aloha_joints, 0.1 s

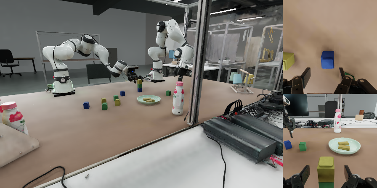R joints -44 -72 118 -108 -26 146 120, 296 82 96, 95 2 -30, 2 -100 1, 76. L joints -18 27 1 -114 -13 134 -50, 541 334 68, -16 -11 -98, 69 -73 -2, 64. Camera 1441 -610 386, -81 51 -29, 53 85 0
[-0.308, 0.476, 0.014, -1.992, -0.218, 2.332, -0.874, 0.73, -0.775, -1.260, 2.065, -1.883, -0.450, 2.554, 2.102, 0.86]

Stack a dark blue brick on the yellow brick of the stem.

[-0.285, 0.495, 0.004, -1.974, -0.251, 2.340, -0.849, 0.72, -0.781, -1.267, 2.066, -1.874, -0.449, 2.553, 2.104, 0.86]
